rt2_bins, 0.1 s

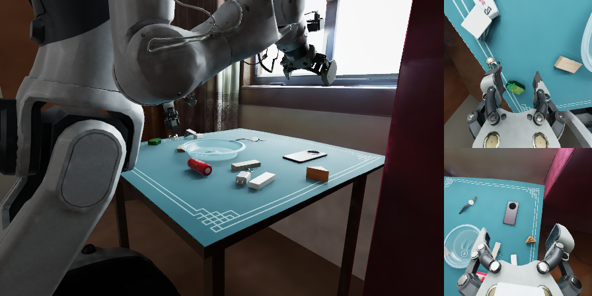R 456 -248 266, 80 12 -58, 14 -99 -2, 121. L 324 307 65, 20 -6 -98, -31 -95 0, 61. Camera -192 -656 259, 61 75 -25, 78 -63 0

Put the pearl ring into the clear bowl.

0 128 128 128 128 128 128 0 130 135 130 127 128 128 128
